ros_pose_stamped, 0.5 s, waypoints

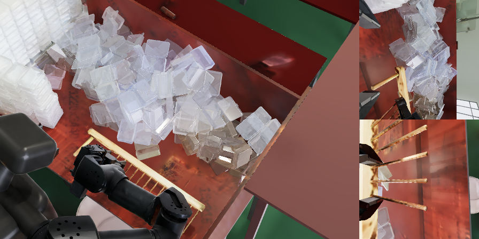R 351 42 104, 58 10 -80, -13 99 4, 61. L 248 233 152, 94 -14 -31, -15 -99 -1, 107. Camera -42 -631 1457, 41 38 -83, 69 -73 0
right_pose: {position: {x: 0.3510, y: 0.0417, z: 0.1039}, orientation: {x: -0.055, y: 0.948, z: 0.037, w: 0.310}}
right_gripper: {position: 0.0607}
left_pose: {position: {x: 0.2477, y: 0.2330, z: 0.1519}, orientation: {x: 0.808, y: -0.065, z: 0.585, w: 0.038}}
left_gripper: {position: 0.1066}

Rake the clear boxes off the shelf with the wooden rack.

right_pose: {position: {x: 0.3354, y: 0.0407, z: 0.0279}, orientation: {x: -0.067, y: 0.958, z: 0.022, w: 0.276}}
right_gripper: {position: 0.0194}
